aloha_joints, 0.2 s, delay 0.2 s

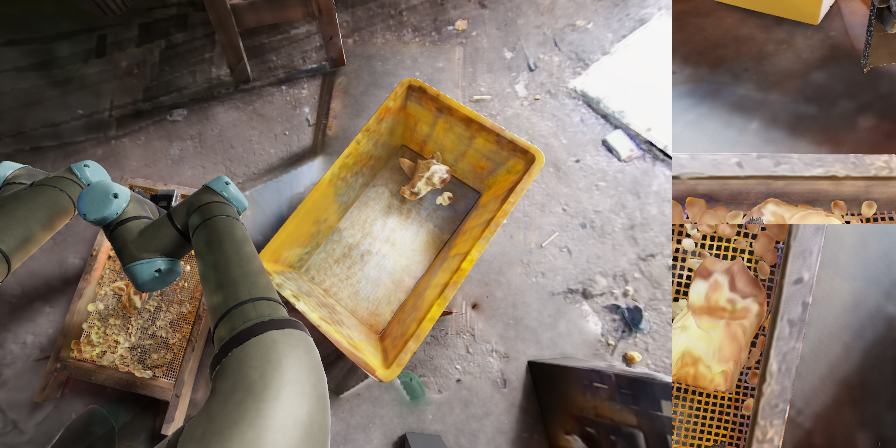R joints 131 -36 71 -123 -90 219, 482 369 202, -2 -2 -100, 4 -100 2, 60. L joints 118 -35 79 -104 -126 -43, 542 494 176, -9 -71 -70, -99 14 -1, 31. Camera 353 -44 967, 25 8 -96, 7 -100 -6
[2.061, -0.614, 1.385, -1.823, -2.194, -0.750, 0.35, 2.281, -0.634, 1.231, -2.148, -1.565, 3.830, 0.69]

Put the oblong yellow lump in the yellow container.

[2.059, -0.449, 1.317, -1.923, -2.196, -0.753, 0.34, 2.284, -0.448, 1.125, -2.143, -1.557, 3.995, 0.68]
